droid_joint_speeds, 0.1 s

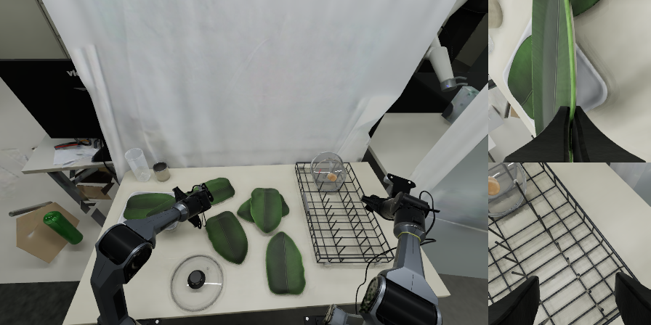R joints -36 79 -66 1 47 -2, 303 -497 274, 48 -30 -82, -53 -85 -1, 61. L joints -34 108 -73 43 61 -7, 389 210 148, 40 45 -80, -63 -50 -59, 3. Camera -98 -7 913, 70 -3 -72, -2 -100 3

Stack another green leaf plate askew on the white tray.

[0.00, 0.00, 0.00, 0.00, 0.00, 0.00, 0.38, 0.58, 0.47, -0.32, 0.37, -0.10, -0.61, 1.00]
